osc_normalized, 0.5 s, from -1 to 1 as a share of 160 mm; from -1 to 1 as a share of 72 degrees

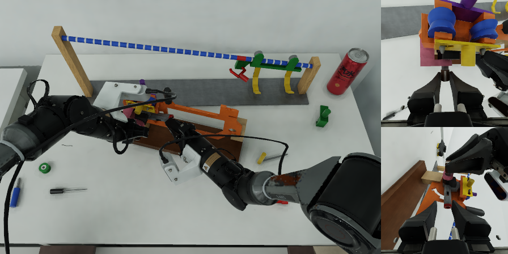R 332 44 123, 74 65 -16, 4 20 98, 30. L 313 142 123, 31 -28 -91, -25 -95 21, 18. Camera -4 -7 705, 50 2 -87, 1 -100 -1

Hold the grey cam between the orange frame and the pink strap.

[-0.205, -0.176, 0.196, -0.048, 0.049, -0.007, 0.30, 0.000, 0.000, 0.000, 0.000, 0.000, 0.000, 0.91]
